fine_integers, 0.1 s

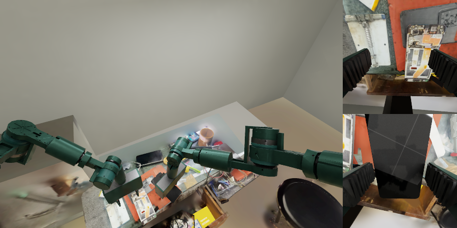R 396 10 91, 8 6 -99, 75 -66 2, 69. L 351 200 94, -3 0 -100, 50 -86 -2, 79. Base. Camera 59 -1 892, 74 0 -68, 0 -100 0
39610,957,9110,-28375,-12886,-1553,6894,35129,20039,9409,-30203,-8186,463,7933,0,0,0

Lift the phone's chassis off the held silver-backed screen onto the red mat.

39421,1464,8478,-28375,-12886,-1553,5817,35113,20567,9870,-30203,-8198,458,8000,-4,8,-3
